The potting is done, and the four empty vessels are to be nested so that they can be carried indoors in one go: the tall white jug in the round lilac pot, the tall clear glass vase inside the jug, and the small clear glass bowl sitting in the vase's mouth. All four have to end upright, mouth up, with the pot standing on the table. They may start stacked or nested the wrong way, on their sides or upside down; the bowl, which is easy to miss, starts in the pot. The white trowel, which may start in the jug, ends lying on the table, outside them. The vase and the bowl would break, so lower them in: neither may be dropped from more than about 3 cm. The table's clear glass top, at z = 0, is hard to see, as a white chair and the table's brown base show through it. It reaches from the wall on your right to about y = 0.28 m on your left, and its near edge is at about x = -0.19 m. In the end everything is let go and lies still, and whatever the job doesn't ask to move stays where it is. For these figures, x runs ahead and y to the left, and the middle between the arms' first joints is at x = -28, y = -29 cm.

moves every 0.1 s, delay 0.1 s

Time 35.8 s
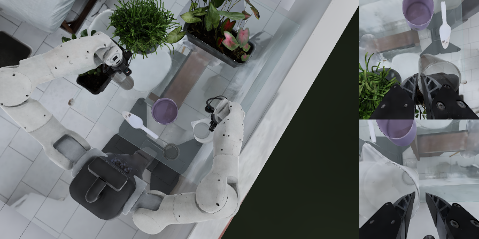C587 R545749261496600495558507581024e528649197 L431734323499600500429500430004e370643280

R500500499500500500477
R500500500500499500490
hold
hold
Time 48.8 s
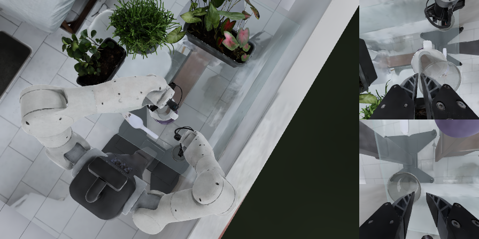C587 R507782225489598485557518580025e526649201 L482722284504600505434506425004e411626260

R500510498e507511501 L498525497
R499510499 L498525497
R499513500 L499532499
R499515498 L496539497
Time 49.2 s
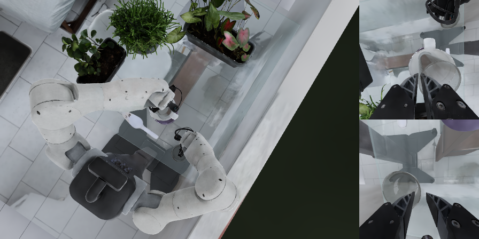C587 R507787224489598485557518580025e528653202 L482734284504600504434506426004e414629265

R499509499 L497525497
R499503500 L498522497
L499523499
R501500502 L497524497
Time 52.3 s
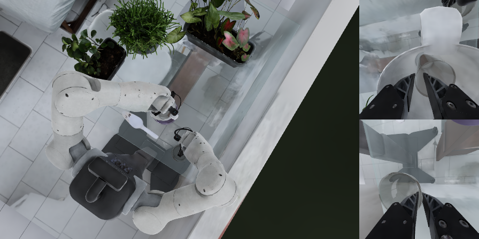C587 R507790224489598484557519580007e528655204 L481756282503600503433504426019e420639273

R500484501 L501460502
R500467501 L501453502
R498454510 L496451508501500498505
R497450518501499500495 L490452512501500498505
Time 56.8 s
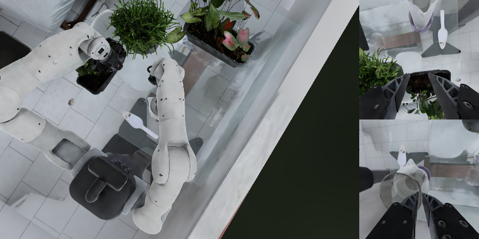C587 R483727287490598483550519585006e494642223 L427717323503600503433504426043e371631268

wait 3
R498515500
R497527500501500502495
R496529496500500503495
R498523496
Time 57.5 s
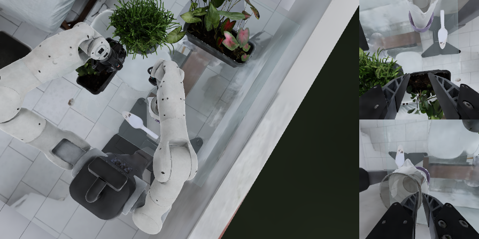C587 R483732287489598485549518585006e495644224 L427717323503600503433504426043e371631268

R499519498
R499517498
R499514498
R499512498
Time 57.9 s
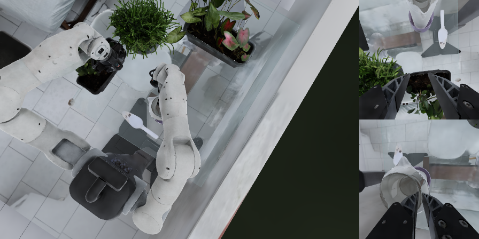C587 R483740287488598485549519585006e497647225 L427717323503600503433504426043e371631268

R499510498
R500507498
R500506498
R500507499
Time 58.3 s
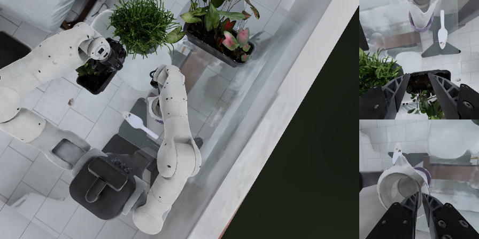C587 R482742287488598485549519585006e498648226 L427717323503600503433504426043e371631268

R500508499
R500508498
R499506498
R499503498
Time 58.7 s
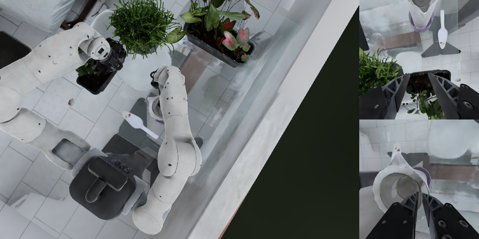C587 R483744287488598485549519585006e498649226 L427717323503600503433504426043e371631268

R500502499
R500502499
R500502499
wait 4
R499500499499500500514
R499500498500500500514
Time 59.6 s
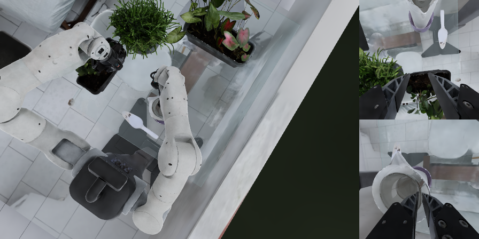C587 R482745287487598484549520585009e498649226 L427717323503600503433504426043e371631268

R499500499500500500510
hold
R501487502
R503475504
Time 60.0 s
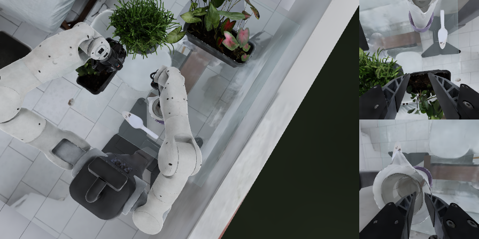C587 R482744286487598483549521585019e498648226 L427717323503600503433504426043e371631268

R505464505
R504459502
R507459498501500499515
R510462495502500499515
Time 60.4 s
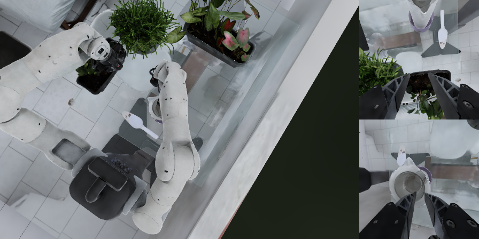C587 R483730286487598483549521585025e497643222 L427717323503600503433504426043e371631268

R512465493502500499520
R512466492501500499513
R507480496500500499506
R503492500
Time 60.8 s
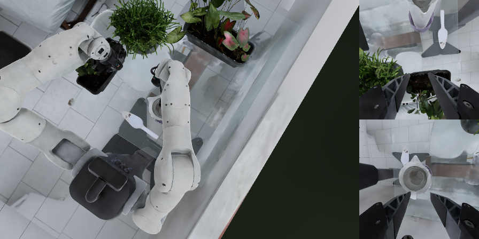C587 R487718283488598484549520585045e497638218 L427717323503600503433504426043e371631268

hold
hold
hold
hold
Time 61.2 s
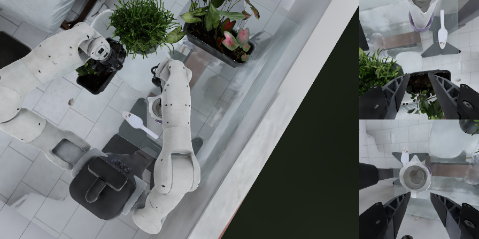C587 R487718283488598484549520585045e496638217 L427717323503600503433504426043e371631268

hold
hold
hold
hold
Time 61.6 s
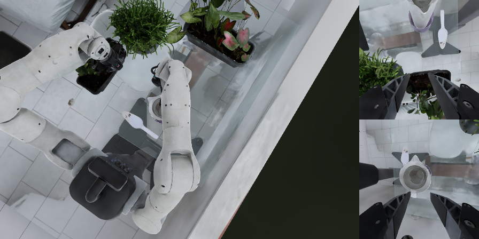C587 R487718283488598484549520585045e496638217 L427717323503600503433504426043e371631268

hold
hold
hold
hold
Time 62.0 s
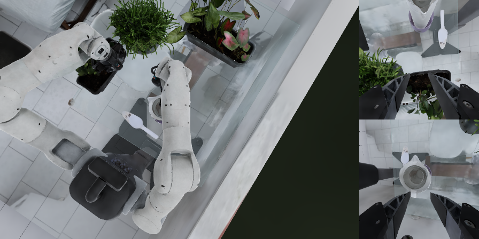C587 R487718283488598484549520585045e496638217 L427717323503600503433504426043e371631268

done
